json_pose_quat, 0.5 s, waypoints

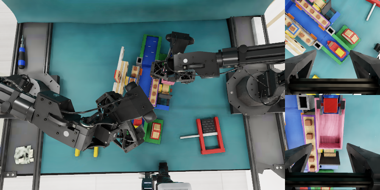R 48 -102 136, 15 -3 -99, -19 -98 0, 62. L -117 33 279, 24 -41 -88, -86 -51 1, 60. Camera -164 7 800, 21 0 -98, -2 -100 0
{"right": {"position": [0.048, -0.102, 0.136], "rotation": [0.007, 0.993, -0.094, 0.078], "gripper": 0.062}, "left": {"position": [-0.117, 0.033, 0.279], "rotation": [0.123, 0.844, -0.478, 0.209], "gripper": 0.060}}

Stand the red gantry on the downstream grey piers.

{"right": {"position": [0.011, -0.100, 0.148], "rotation": [-0.004, 0.997, 0.002, 0.078]}, "left": {"rotation": [0.124, 0.844, -0.478, 0.209], "gripper": 0.062}}
